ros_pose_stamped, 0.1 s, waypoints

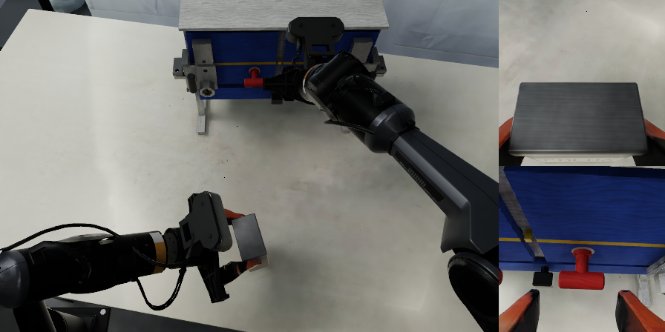R 458 -45 196, 66 11 -74, 16 -99 0, 58. L 179 24 121, 35 -75 -56, -91 -41 -3, 69. Camera 6 -3 704, 47 6 -88, 14 -99 1
right_pose: {position: {x: 0.4583, y: -0.0449, z: 0.1961}, orientation: {x: -0.931, y: -0.074, z: -0.357, w: 0.031}}
right_gripper: {position: 0.0576}
left_pose: {position: {x: 0.1785, y: 0.0245, z: 0.1211}, orientation: {x: 0.738, y: -0.484, z: 0.401, w: 0.246}}
left_gripper: {position: 0.0687}

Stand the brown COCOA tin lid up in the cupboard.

right_pose: {position: {x: 0.4588, y: -0.0454, z: 0.1960}, orientation: {x: -0.931, y: -0.076, z: -0.357, w: 0.030}}
left_pose: {position: {x: 0.1784, y: 0.0250, z: 0.1270}, orientation: {x: 0.736, y: -0.480, z: 0.407, w: 0.251}}
left_gripper: {position: 0.0540}
